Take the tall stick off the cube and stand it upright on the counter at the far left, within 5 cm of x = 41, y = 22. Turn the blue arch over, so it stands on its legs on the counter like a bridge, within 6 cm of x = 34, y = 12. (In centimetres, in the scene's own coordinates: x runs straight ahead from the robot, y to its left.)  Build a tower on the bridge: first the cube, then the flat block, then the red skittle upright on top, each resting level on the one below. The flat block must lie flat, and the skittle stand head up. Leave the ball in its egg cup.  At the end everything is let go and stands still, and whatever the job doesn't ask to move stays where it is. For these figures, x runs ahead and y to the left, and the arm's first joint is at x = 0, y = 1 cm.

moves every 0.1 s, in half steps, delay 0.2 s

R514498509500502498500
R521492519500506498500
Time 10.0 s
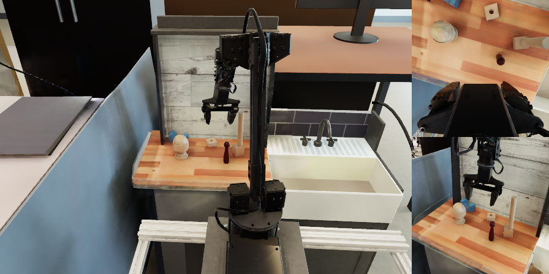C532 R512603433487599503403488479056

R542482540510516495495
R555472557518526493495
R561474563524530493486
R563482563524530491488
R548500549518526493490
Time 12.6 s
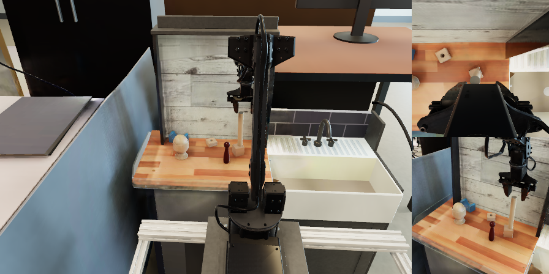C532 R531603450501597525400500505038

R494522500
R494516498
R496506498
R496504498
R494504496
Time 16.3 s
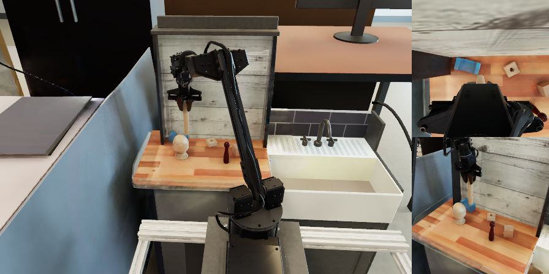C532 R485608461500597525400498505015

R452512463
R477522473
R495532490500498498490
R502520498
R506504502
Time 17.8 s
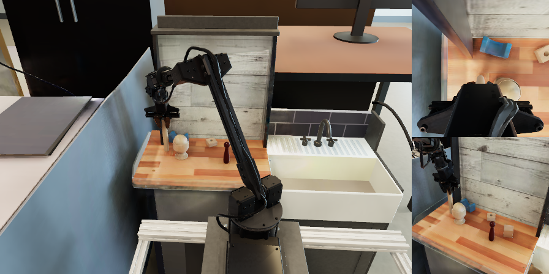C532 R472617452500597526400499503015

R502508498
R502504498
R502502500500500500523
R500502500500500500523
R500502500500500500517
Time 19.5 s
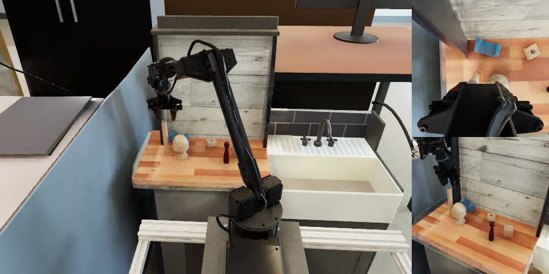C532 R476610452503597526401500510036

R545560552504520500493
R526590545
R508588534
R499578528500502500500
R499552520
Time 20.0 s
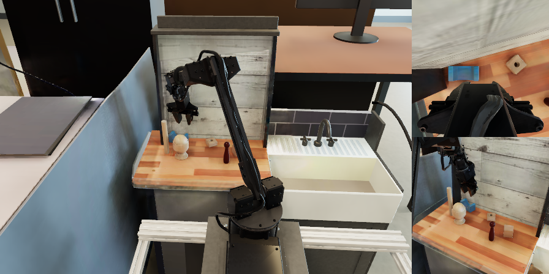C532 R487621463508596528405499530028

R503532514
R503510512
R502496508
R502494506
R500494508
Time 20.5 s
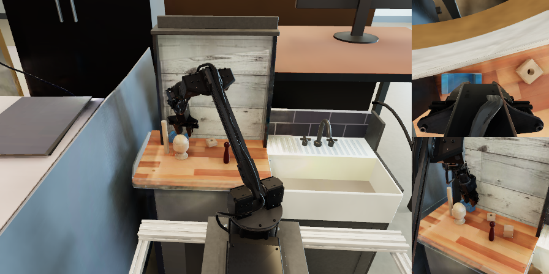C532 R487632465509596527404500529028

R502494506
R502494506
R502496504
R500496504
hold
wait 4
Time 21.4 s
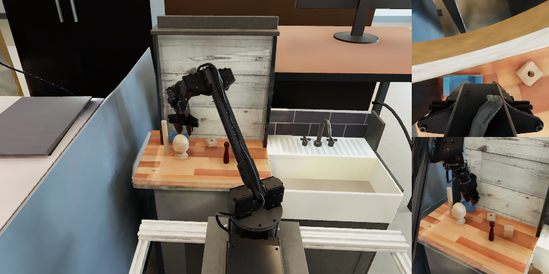C532 R487631466508596528405499530028

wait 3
R500506500
R500516502
R498522504
R500524504
R500516502
R500510502
R500506502500498500480
R498504500500498500480
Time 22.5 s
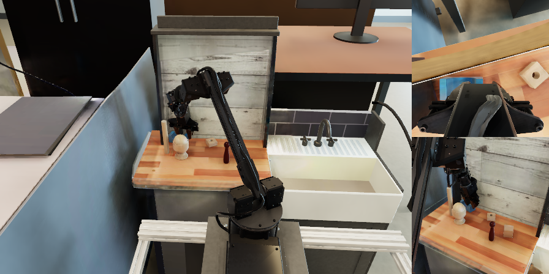C532 R487635467508596528405500530028

R498502502500500500490
hold
hold
R500504498
R506496494500500500504
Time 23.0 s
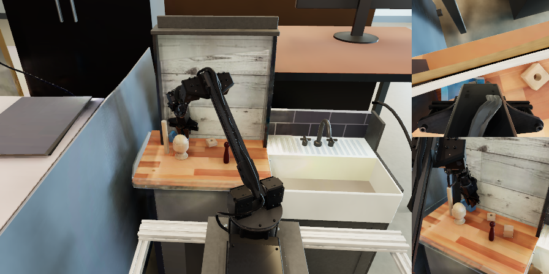C532 R486635468508596528405499530012

R513490489
R525488483502506500500
R537490476500512500500
R546492468500522500500
R548494466500530500500
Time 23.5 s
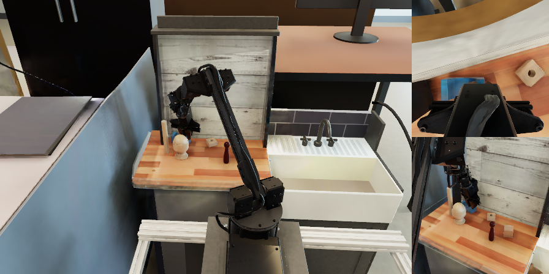C532 R489635465509596528405499532012

R546494460500534500500
R542494458500536500500
R538494456500530500500
R534494456500526500500
R530494460500518500500
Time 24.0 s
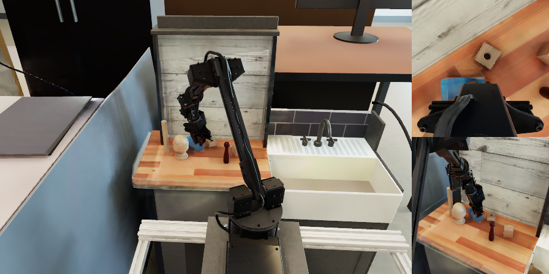C532 R500635455517596524419499558011

R524492463500512502500
R517494473500506500500
R511494483
R505494490
R502494496
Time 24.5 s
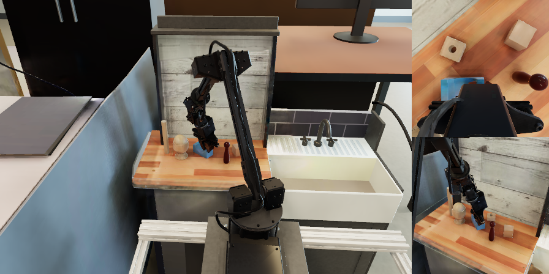C532 R506635446520596521427500568011

R500492500
R500494498
R500494498
R502494500
R502496500
hold
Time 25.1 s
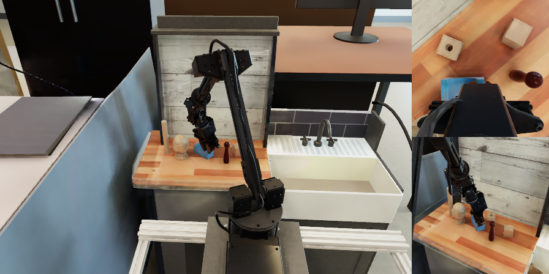C532 R506635445520596521427500568011

hold
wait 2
R500508498
R500516496498500500500
R502514494496502500517
R500510496496500500517
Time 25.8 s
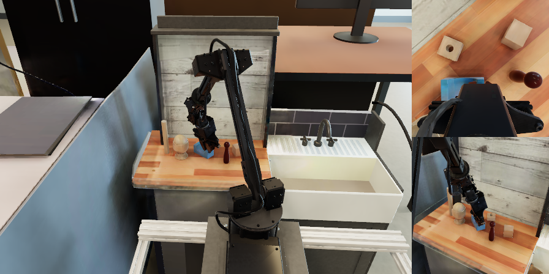C532 R506635446519596522427499568011

R500506498498500500511
R500506496
R500506498
R502508498
R500504498
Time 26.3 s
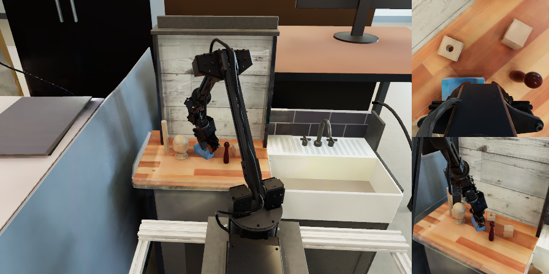C532 R506635446519596522427499568027

R500488496
R500474496496498500500
R498458500502478500500
R496448504508458500500
R496452508510442503500
R496464506510432503500
R502474502510434503508
R504480504510434503508
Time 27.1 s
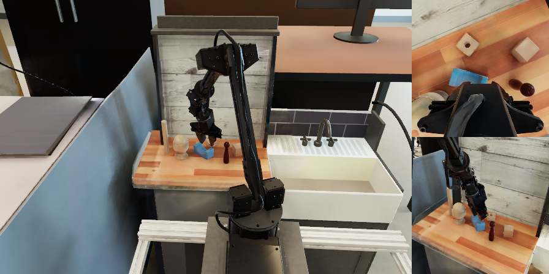C532 R505627446510595530407498537027

R506488504510440501509
R506492502508446500506
R506500498506448500507
R506508496504452500505
R506508494504454502508
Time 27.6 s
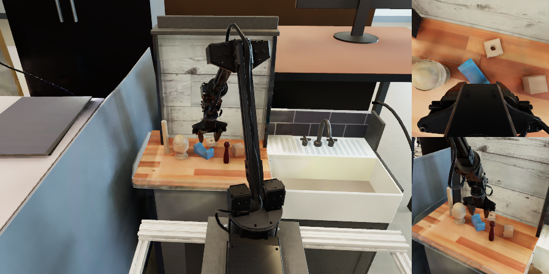C532 R505626447486593534404497471041

R504510492502452502506
R504510494502456502505
R504512496502458502500
R502518496500470502500
R500520496500484502500
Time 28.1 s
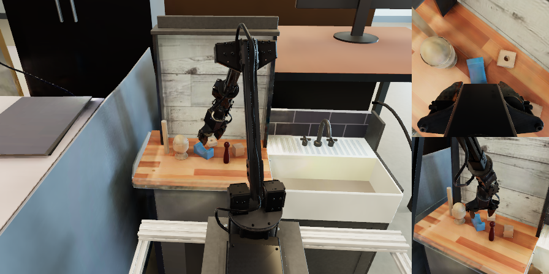C532 R505627447472591530426500432049

R494520502500492500500
R488518507502496500500
R488512507
R494502508
R494498506
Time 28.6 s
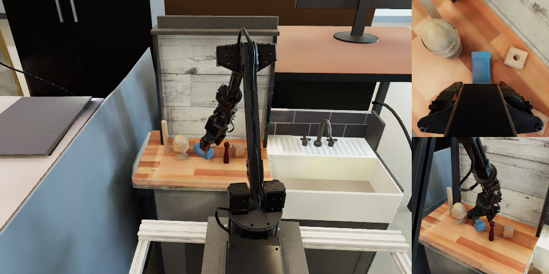C532 R505632446469591527431498428049

R494498504
R494498504
R494498506
R496498504
hold
hold
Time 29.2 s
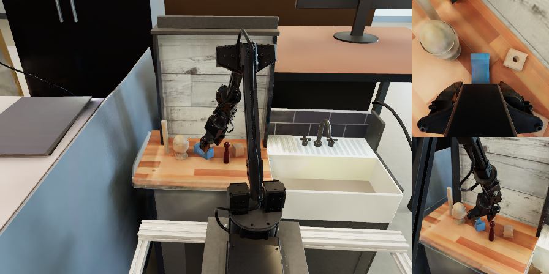C532 R505632447469591528431499427049

hold
R494512504
R492524508
R490534507498498500500
R487536509
R492526508
R494516504500498498500
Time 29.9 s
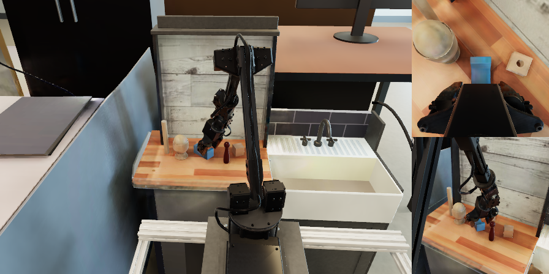C532 R503637449468591528432499427049

R498506502500498498460
R500502502500498500460
R502500500500500500465
R502500500500500500472
R502502498500500500471
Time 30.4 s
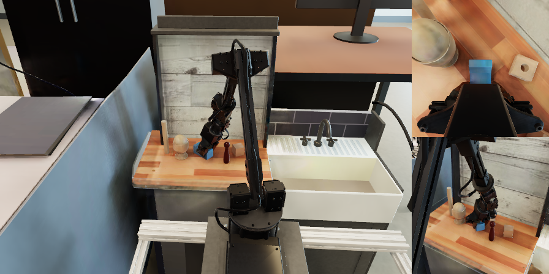C532 R502639450468591528433499426029

R500500498500500500471
R503488490496500498490
R505472482494498496490
R506462470493490484490
R508454458489488475490
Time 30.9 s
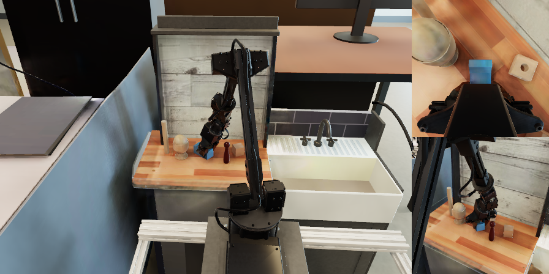C532 R503638449471592527433500426029

R504456454488482465490
R505462448486478457490
R499466452485474449490
R494468456483470441490
R490482461479468435490
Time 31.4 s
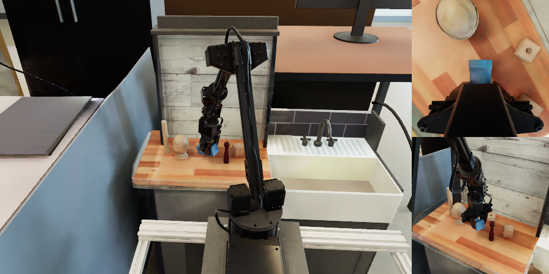C532 R506630440498599514445511417029

R488490467479468435490
R485494475479470435490
R489500475478470433490
R489500483478468433490
R491500487476468433490
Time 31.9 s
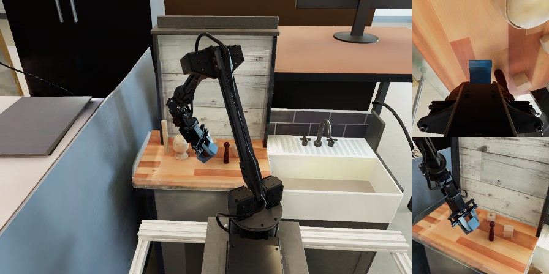C532 R505626431552585503480515403029

R492504494479472439490
R494506498483474447490
R496506498488484461490
R498508498491490476490
R500516500497494490490
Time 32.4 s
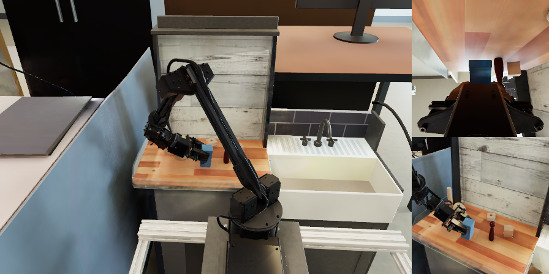C532 R504627430588547509509501400029

R500522502502500498490
R498512502
hold
hold
hold
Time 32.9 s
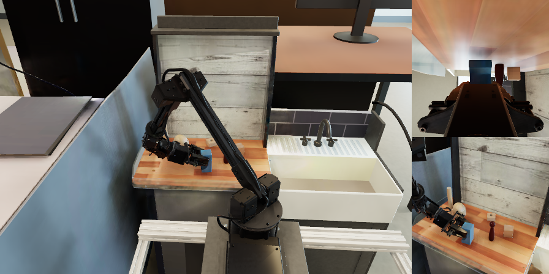C532 R503630430590543510512498401029

hold
R500504500
R498512500
R500510500
R500508500
R498504500500500500522
R498502500500500500522
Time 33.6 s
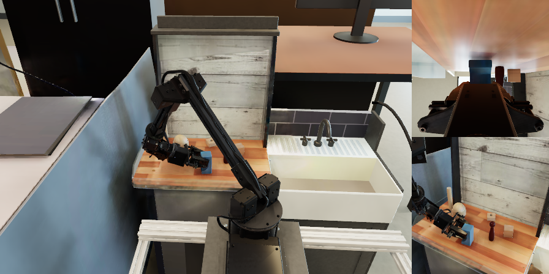C532 R503632430590542510511498401029

R500500502500500500517
hold
hold
hold
hold
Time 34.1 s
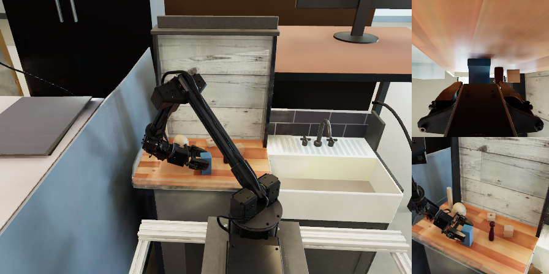C532 R503632430590542510512498401049

R506494498497500512500
R508488496495502522500
R514482499492502546500
R516478503491502566500
R520476505492506574500
R518480505494506576500
R516484503494506576500
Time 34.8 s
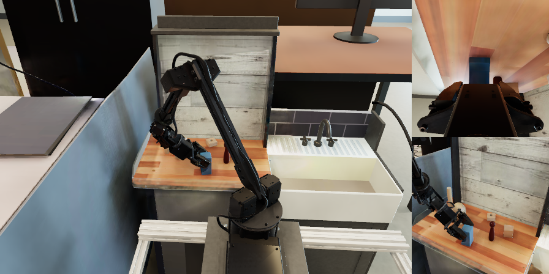C532 R503632430568573508514497401049

R514486503492506576500
R516488503494506572500
R518490503494508568500
R518496497491508564500
R518500493487508561500
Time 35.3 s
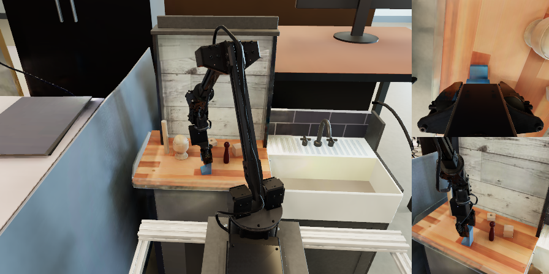C532 R502630430505600498516497401049

R516496499491508560500
R516492503491506560500
R512502499492506544500
R512506497493506528500
R496512492495502514500
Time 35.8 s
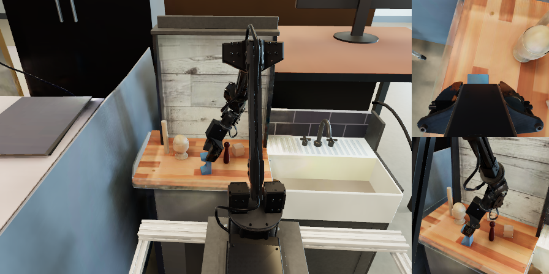C532 R504629430449586492514500401049

R488522491
R492516494
R498506496
hold
hold
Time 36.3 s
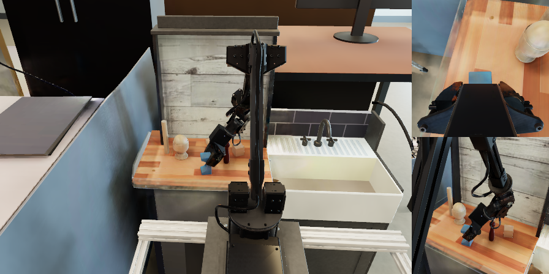C532 R503631430444582491513498401049

R496506498
R492512496
R492512494
R494508492
R496506494500500498460
R500504496500500498460
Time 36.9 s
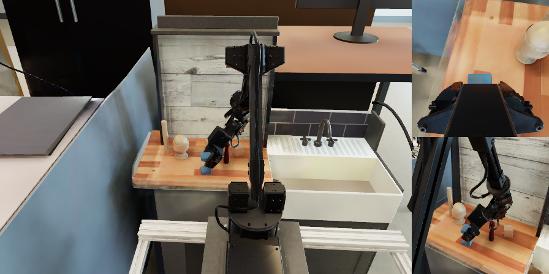C532 R501633429443582491513499401049

R500502496500500500465
R498500496500500500471
R498500496498500500471
R500502498498500500471
R502488500503498490490
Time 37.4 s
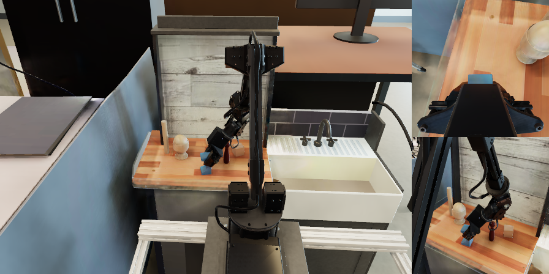C532 R501633429444582492513499401029

R502474500505498482490
R500468502512494463490
R500462506519492447490
R490464503521488445490
R486472497521488445490
R489482489517488445490
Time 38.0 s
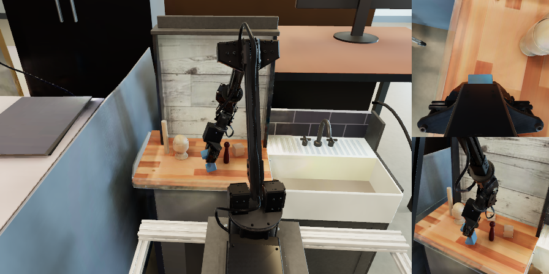C532 R503628429479598497518501402029

R489486487515488447490
R486494493517488443490
R486500497517488439490
R486506505517488435490
R487516511518488429490
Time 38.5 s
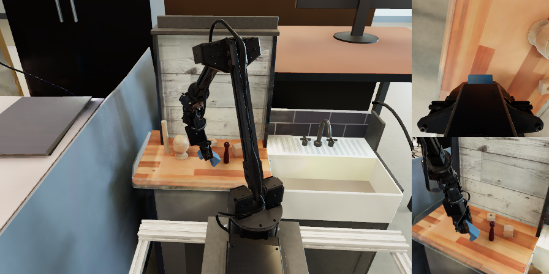C532 R503626427526596511526504404029

R487520521518488433490
R487524525515490439490
R491524524512494457490
R493524520509496474490
R493520516507498488490
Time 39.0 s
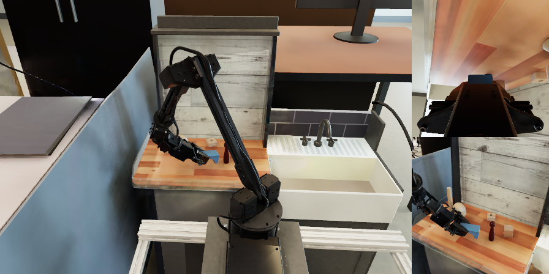C532 R501631431572564527537498407029

R493524512504500498490
R496512508
R498500508
R496494508
R496494508
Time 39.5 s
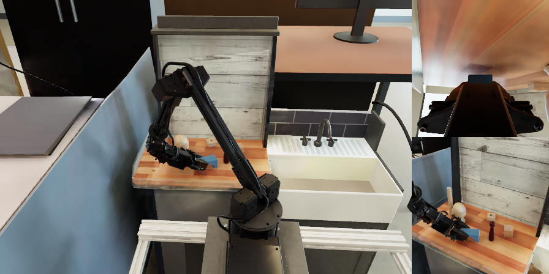C532 R501636432576558529538496408029

R496494508
R496496508
R498498506
R500498504
hold
hold
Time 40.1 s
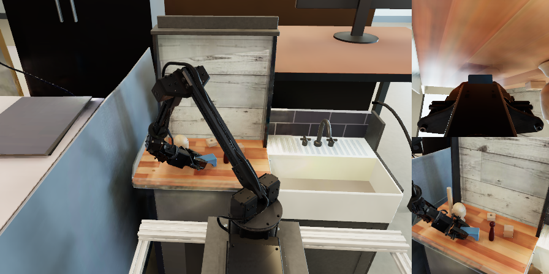C532 R500636433576558530538498408029

R504506500
R508512500500502500490
R508510500
R506508500
R502504502500500500522
R502502502500502500522
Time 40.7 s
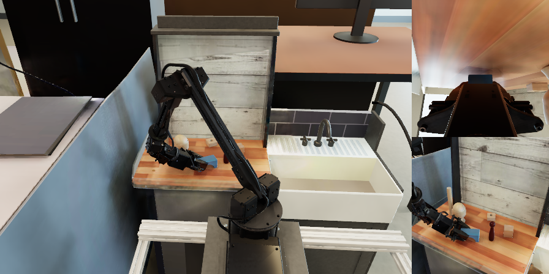C532 R501637433576557530538498407029

R502500502500502502517
hold
hold
hold
hold
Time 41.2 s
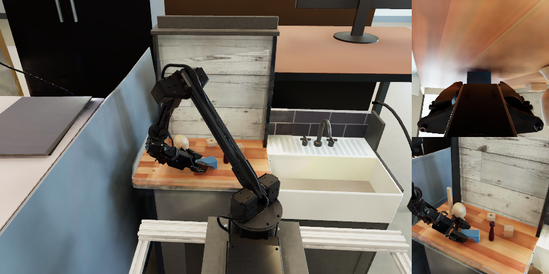C532 R501637433576557530538499407049

R506484496498502500500
R510468493496502498500
R518440505496500506500
R523416515495500516500
R532404534495504528500
R538406544492506538500
R543428550492506544500
